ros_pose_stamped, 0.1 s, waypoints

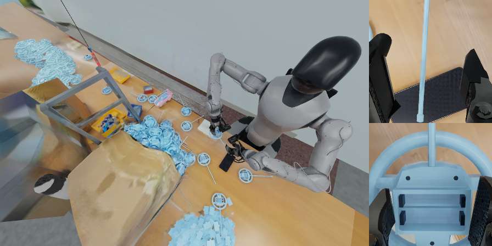R 308 -211 176, 13 49 -87, 97 -24 0, 56. L 338 -68 216, -13 -69 -71, -98 19 0, 45. Camera 810 -7 1143, -33 -39 -86, -76 65 0
right_pose: {position: {x: 0.3080, y: -0.2111, z: 0.1759}, orientation: {x: -0.761, y: -0.594, z: -0.206, w: 0.158}}
right_gripper: {position: 0.0562}
left_pose: {position: {x: 0.3375, y: -0.0680, z: 0.2156}, orientation: {x: 0.590, y: -0.712, z: 0.243, w: 0.293}}
left_gripper: {position: 0.0452}

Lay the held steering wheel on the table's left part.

right_pose: {position: {x: 0.3075, y: -0.2112, z: 0.1754}, orientation: {x: -0.763, y: -0.591, z: -0.208, w: 0.159}}
right_gripper: {position: 0.0161}
left_pose: {position: {x: 0.3399, y: -0.0805, z: 0.2176}, orientation: {x: 0.574, y: -0.724, z: 0.238, w: 0.301}}
left_gripper: {position: 0.0460}
